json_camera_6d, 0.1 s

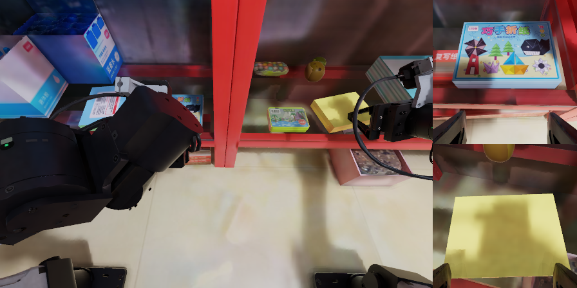R 338 -67 405, -19 -30 94, 97 -18 14, 78. L -101 -23 364, 1 -34 94, 100 2 0, 63. Camera 375, 0 -52 -85
{"right": {"position": [0.338, -0.067, 0.405], "rotation": [-0.129, -0.938, -0.322, 0.974, -0.181, 0.136], "gripper": 0.078}, "left": {"position": [-0.101, -0.023, 0.364], "rotation": [0.014, -0.939, -0.343, 1.000, 0.015, 0.000], "gripper": 0.063}}

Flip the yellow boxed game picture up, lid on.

{"right": {"position": [0.331, -0.109, 0.419], "rotation": [-0.134, -0.934, -0.332, 0.975, -0.184, 0.124], "gripper": 0.078}, "left": {"position": [-0.101, -0.023, 0.364], "rotation": [0.014, -0.939, -0.343, 1.000, 0.014, 0.000], "gripper": 0.063}}
